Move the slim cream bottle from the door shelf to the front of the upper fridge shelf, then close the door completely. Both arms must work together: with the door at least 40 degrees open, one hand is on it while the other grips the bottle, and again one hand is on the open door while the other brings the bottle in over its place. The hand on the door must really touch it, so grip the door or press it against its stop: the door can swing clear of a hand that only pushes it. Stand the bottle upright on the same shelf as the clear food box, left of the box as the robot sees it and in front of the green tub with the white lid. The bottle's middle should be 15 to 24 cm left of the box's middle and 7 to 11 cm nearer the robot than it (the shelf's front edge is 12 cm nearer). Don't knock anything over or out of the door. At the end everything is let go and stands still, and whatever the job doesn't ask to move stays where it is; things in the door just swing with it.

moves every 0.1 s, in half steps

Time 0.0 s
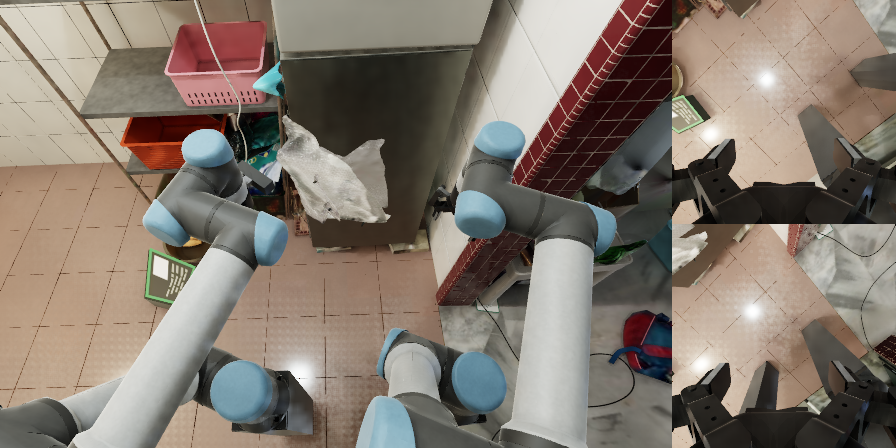C559 R564689357498600500576501435085 L444689356502600500577498436085

L502498530506502492500
L503496562513502485500
L504494608524504471500
L506490647532506462500
L507488677540508454500
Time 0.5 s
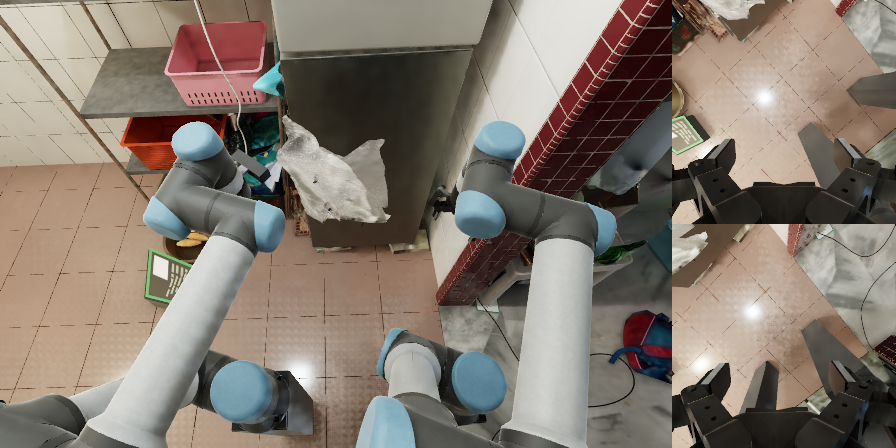C559 R564689357498600500576501435085 L445688367512599508576496435085

L506486695545510450500
L505486705549510448500
L503484710549510446500
L503484712549510446500
L503484712549510444500
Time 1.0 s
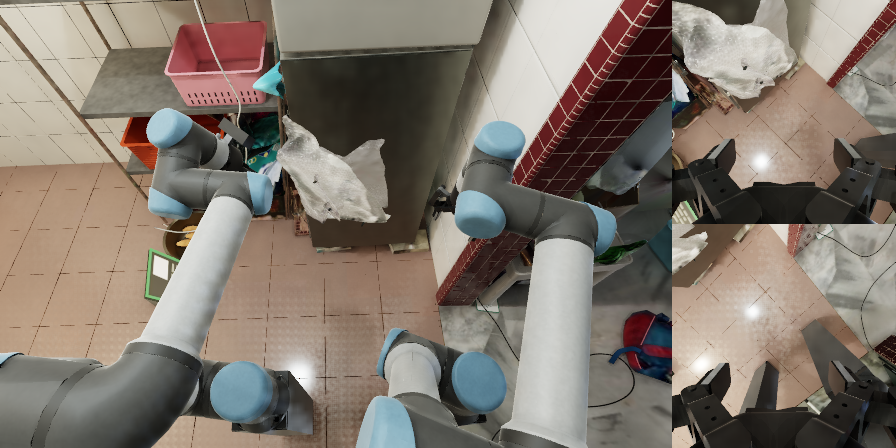C559 R564689357498600500576501435085 L446686395537589528571492430085

L503484712549510444500
L503484712549510444500
L503484712549510444500
L503486710549510444500
L503486708549510444500
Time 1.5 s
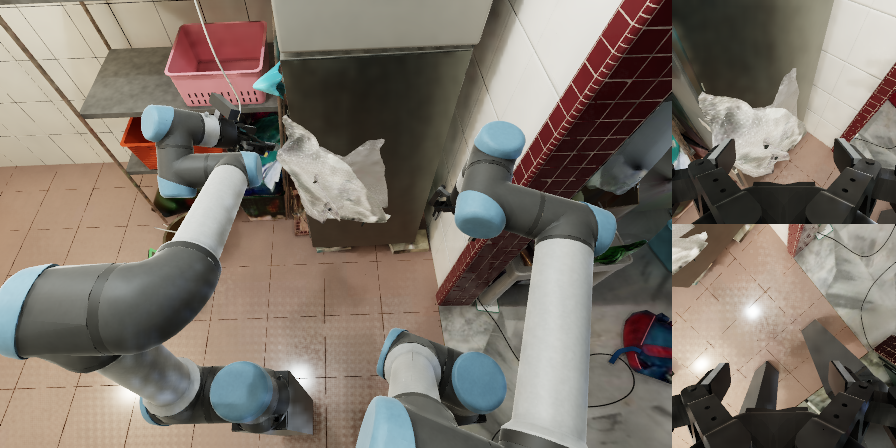C559 R564689357498600500576501435085 L448682431564562547564491424085

L503488708549510444500
L503488706549510444500
L503488706547510444500
L504490698547510446500
L502492692545510448500
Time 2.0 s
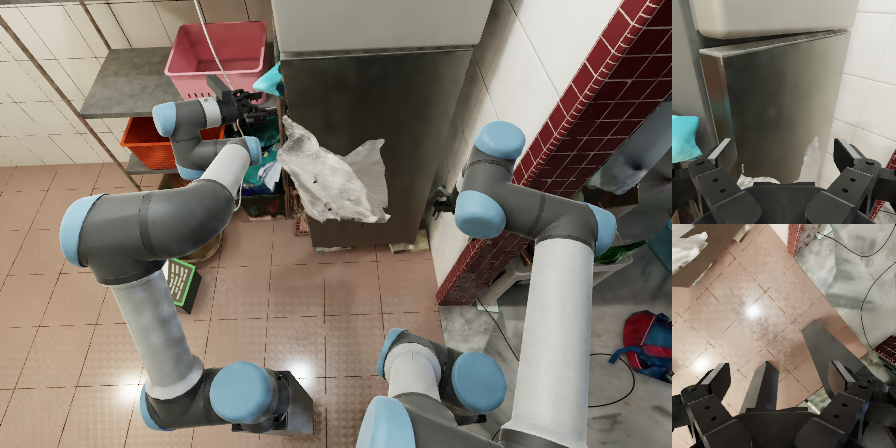C559 R564689357498600500576501435085 L449678464579527555558494419085

L501496666540510454500
L501500642534508462500
L501506596523506473500
L499508560515504483500
L498510530507502490500
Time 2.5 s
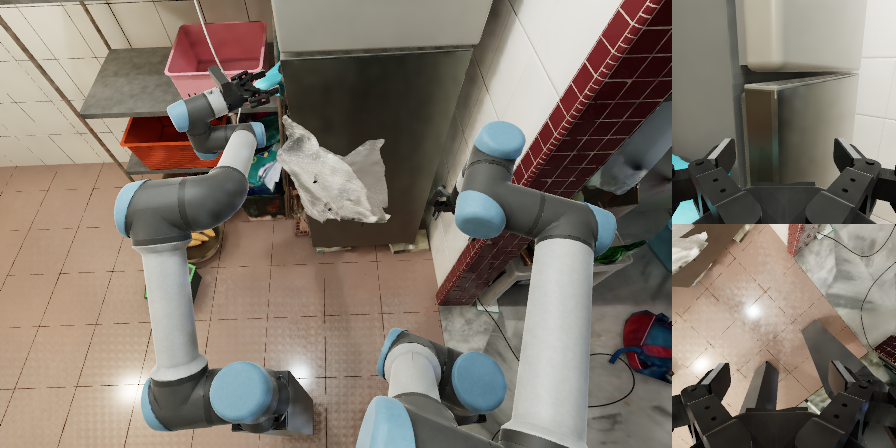C559 R564689357498600500576501435085 L449677483584503555555497416085

L497508514
L498508506
L498508504
L498506502
L498504502
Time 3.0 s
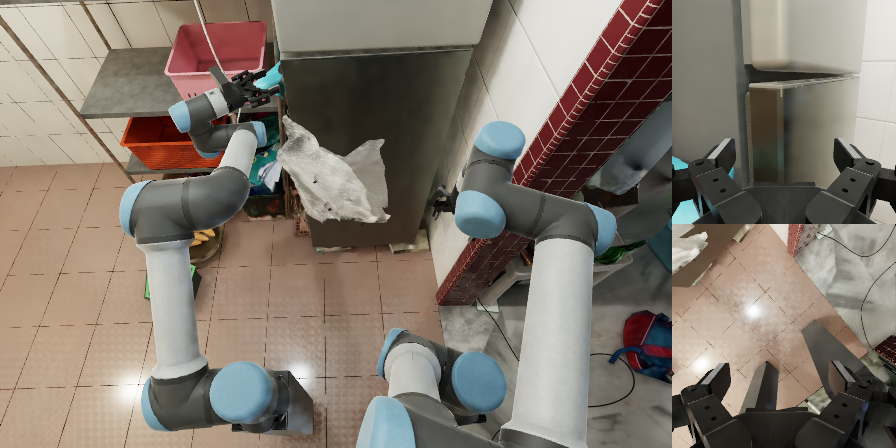C559 R564689357498600500576501435085 L449678485584501554554497416085

hold
hold
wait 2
L519496515500502500493
L541494530500502500493
L552492541502502500493
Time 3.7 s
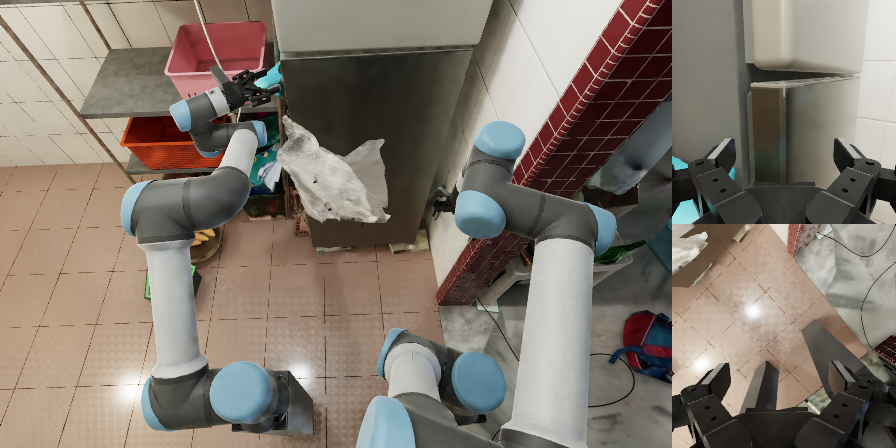C559 R564689357498600500576501435085 L450678486584501554554496416083

L562492545
L558494541
L554496535
L548498531
L547498526
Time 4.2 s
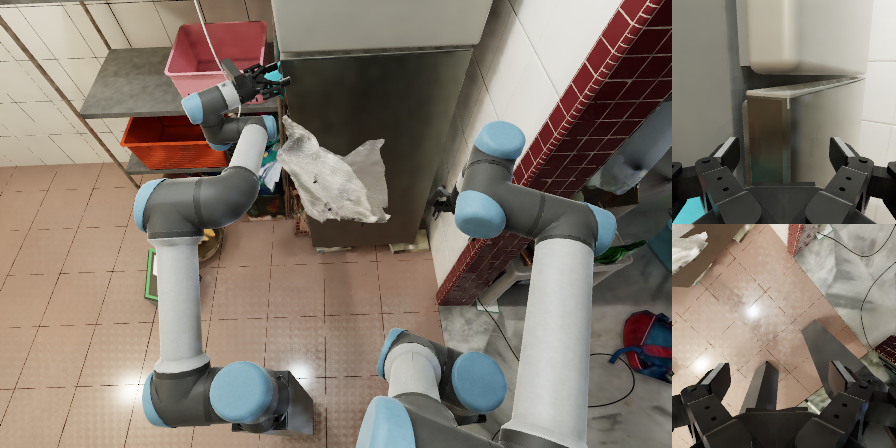C559 R564689357498600500576501435085 L458677492584501554554497416078

L535500518
L528500509
L520500499
L514500491
R489472511 L513500483
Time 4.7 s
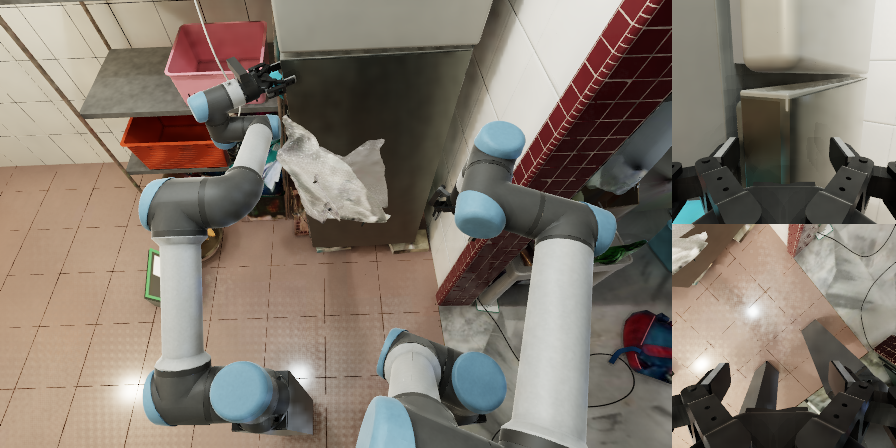C559 R564689357498600500576501435085 L461678493584501554554497416078

R481444523 L513496477
R464402542 L514492465500498500500
R449368557 L514490455500494500500
R432350577 L515488433500490502500
R417342592 L517488413500484502500
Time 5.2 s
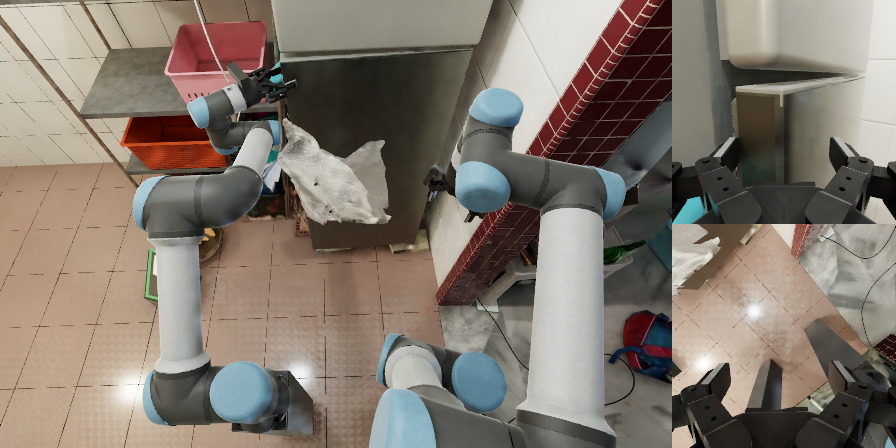C559 R559675364498600500576501435085 L461678488583501556556496417078

R398356609500502500500 L522488385500478502500
R384372622498504500500 L525488363502472502500
R371402636498508498500 L532486339502468500500
R360428645496510498500 L539486324502464500500
R352456651496512498500 L550486312502462500500
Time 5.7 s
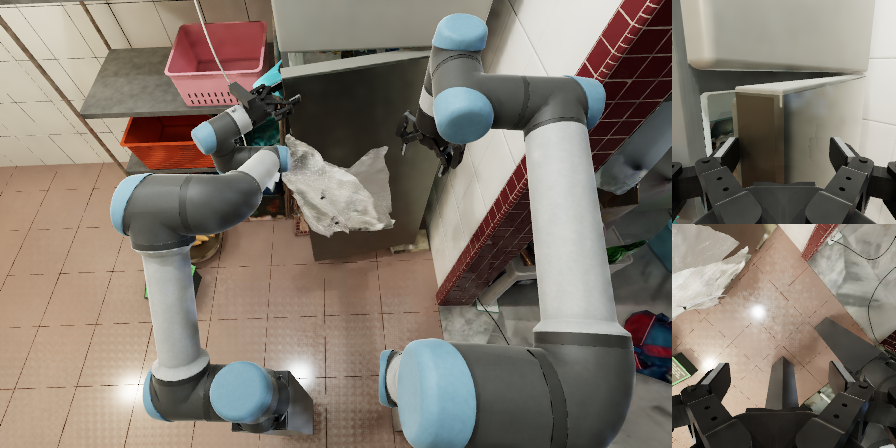C559 R542657383499600499574500433085 L464677468573502568568497427078

R348478654496512498500 L556486307502460500500
R344492656496512498500 L566486307500460502500
R344500658496512498500 L572486307500460502500
R350504650496512498500 L582486312500460502500
R358506643498512498500 L590486314502460500500
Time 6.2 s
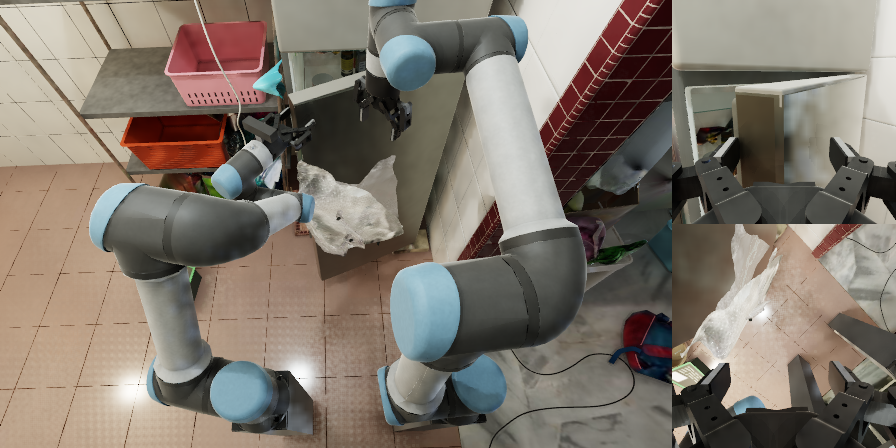C559 R519655407500600497570498428085 L474676441557503582582498443078

R382508618498510498500 L597486327502462500500
R401508597498508498500 L601486337502462500500
R433516565 L597486357502466500500
R458524540 L593488375502470500500
R477542521 L581488400502476500500
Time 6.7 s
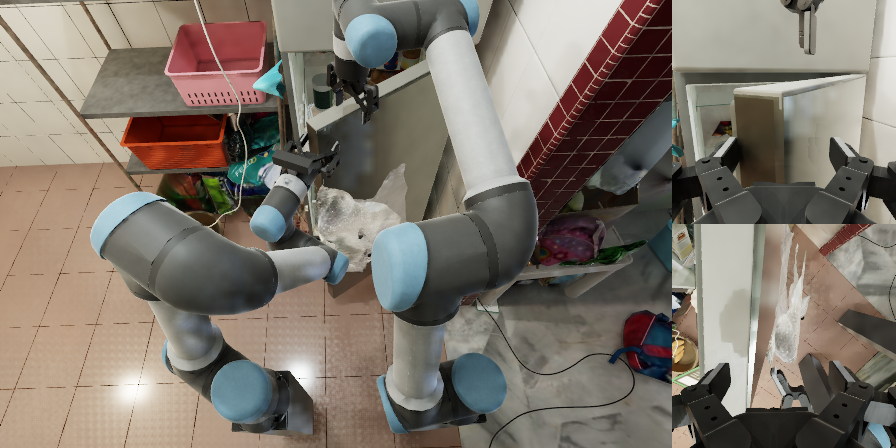C559 R506657420500600497567497426085 L488675419539503592592499461078

R489556509 L572490422502480500500
R494568504 L551492447500488498500
R498574500 L534492466500492498500
R498556498500500500470 L506496452
R500536496500500500470 L483498435
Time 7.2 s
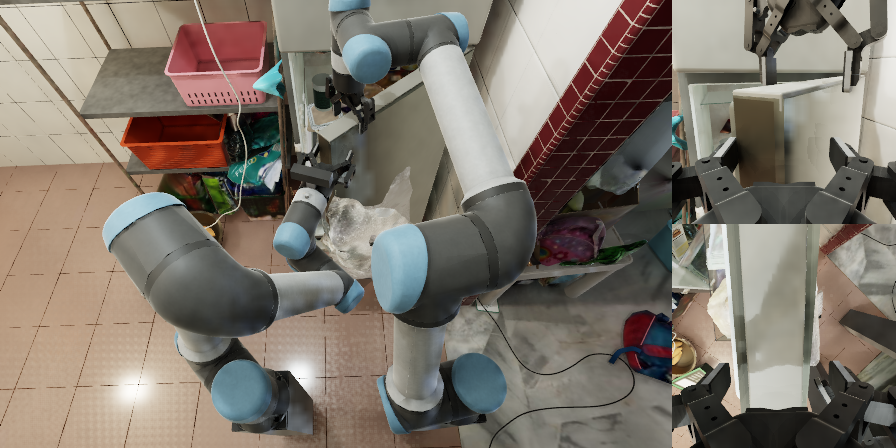C559 R505666421501600496567497425085 L495675410533503594595499467078

R502520494500498500470 L455504400
R504508492 L435510370
R511502487502496500482 L424548374496512502500
R517498479502494500500 L418586386490522505500
R532496464502488500500 L427630430482536509500
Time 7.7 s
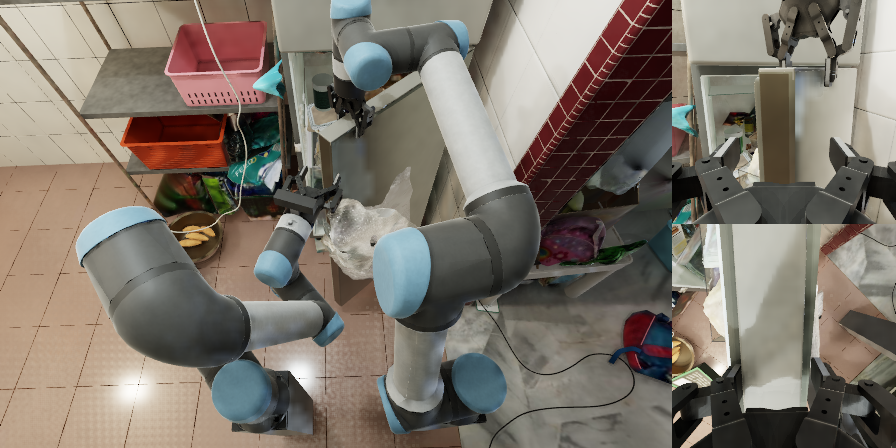C559 R506668420501600496567497426055 L487678396534505594594499466078

R547496448500484500500 L438660467475544513500
R570496429500476500500 L450682497471550515500
R587496412500470500500 L459694518469554516500
R613496398500464500500 L472700533469556516500
R632496387500458502500 L486702543469556516500
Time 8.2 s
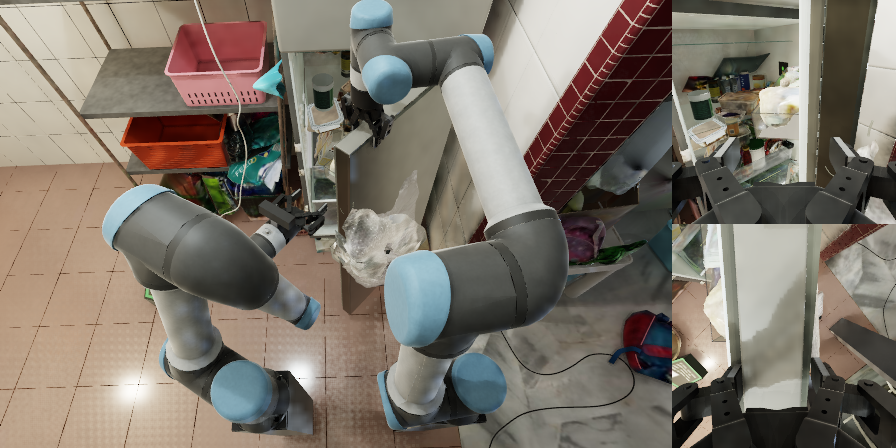C559 R517668409501600496577497436055 L479707394557523579581500441078

R650496386500454502500 L503700554473556517500
R664496386500452502500 L519696563477556515500
R674496393500452502500 L540690572483554515500
R681494399500450500500 L556684579487554513500
R687494409500450500500 L574676586489552513500
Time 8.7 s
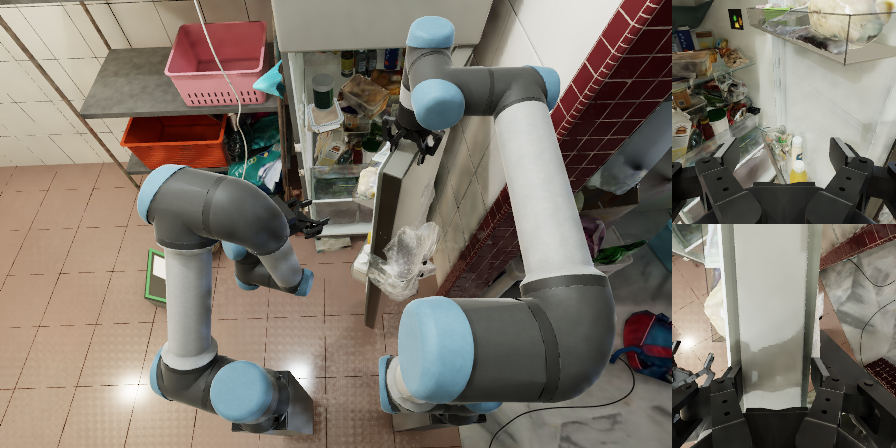C559 R541667393500600496590498457055 L483737404574537556561498421078

R690494418500450500500 L586670589491552514500
R692496432500452500500 L593666591491550514500
R691496442500452502500 L597662593491550514500
R679496455500456502500 L597656591491548514500
R664496466500460502500 L598652589491548514500
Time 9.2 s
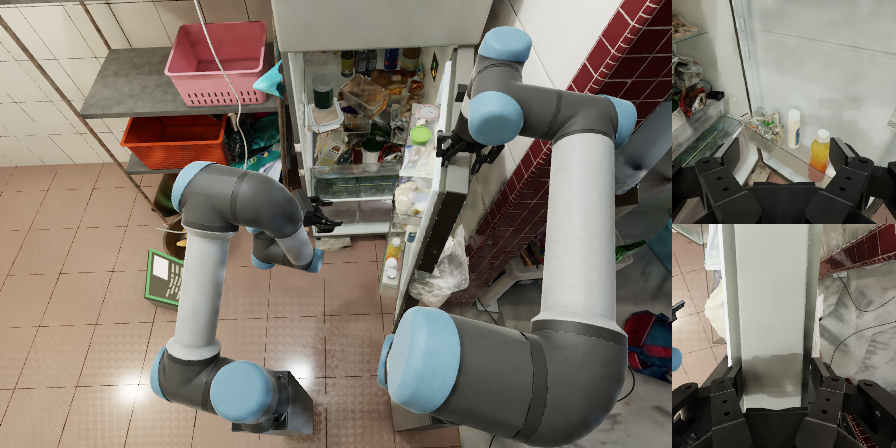C559 R569666383501600497598499481055 L497762418583545533538498408078

R639498479500468500477 L588634577493542512500
R617498488500472500477 L579616566493536510500
R581498492500482500477 L558582545496526508500
R552498497500488500490 L539552528498516504500
R528500497500494500482 L523528515500510502500
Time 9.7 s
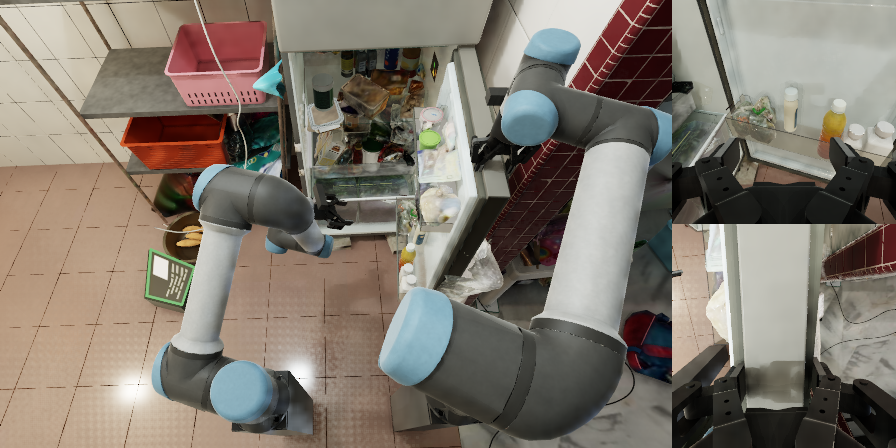C559 R585666381501600497600499494050 L506777427585550518523497403078

R516500501500496500482 L516514507
R508500500500498500482 L510506503
R506500500 L508502498
L506500498
L504500498
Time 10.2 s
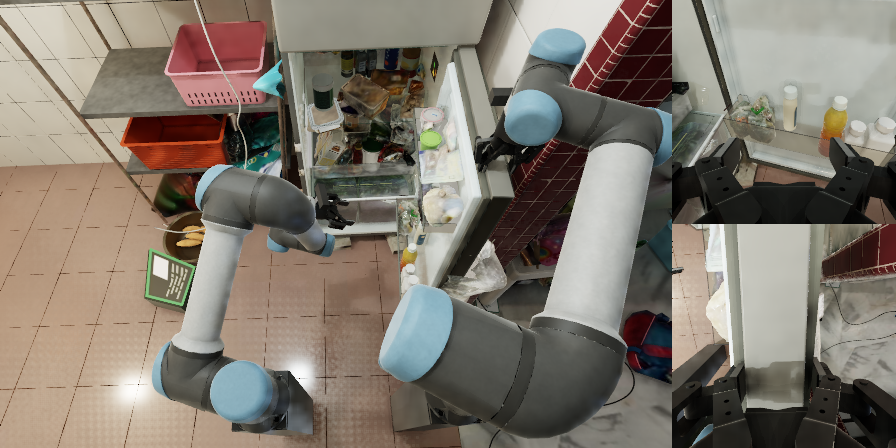C559 R586666381501600497600499496050 L508779428585550517521497402078

hold
hold
hold
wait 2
L522514505500502500482
L546530510500506500482
